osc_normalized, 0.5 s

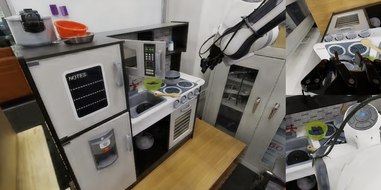R 572 -284 180, 41 -29 -86, 32 93 -16, 45. Camera 234 444 468, 66 -57 -50, -67 -74 -4

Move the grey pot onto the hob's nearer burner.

[0.287, -0.135, -0.101, 0.014, -0.096, -0.098, -0.03]
